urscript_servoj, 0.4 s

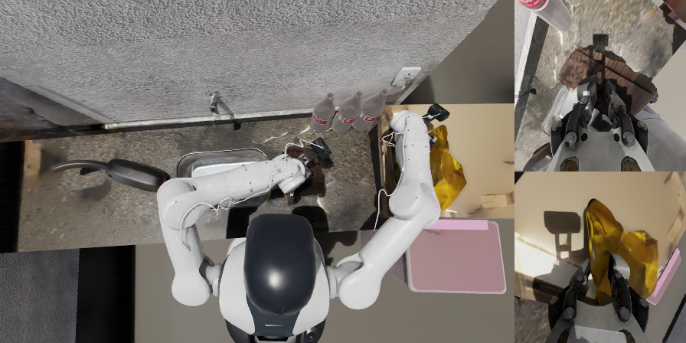R joints -145 56 104 -53 55 50 41, 518 -612 125, 5 -63 -78, -76 -53 38, 30. L joints 129 85 -155 -96 -49 16 -43, 379 -119 242, 26 -35 -90, -82 -57 -1, 9. Camera 154 -5 1357, 18 6 -98, 2 -100 -6
servoj([-2.5320, 0.9794, 1.8193, -0.9331, 0.9579, 0.8695, 0.7198]) # right
rq_move(191) # right
servoj([2.2481, 1.4781, -2.6969, -1.6771, -0.8528, 0.2806, -0.7425]) # left
rq_move(236) # left

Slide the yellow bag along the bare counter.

servoj([-2.5244, 0.9795, 1.8124, -0.9435, 0.9651, 0.8714, 0.7088]) # right
rq_move(255) # right
servoj([2.2093, 1.4642, -2.6798, -1.6875, -0.8741, 0.2534, -0.7391]) # left
rq_move(255) # left
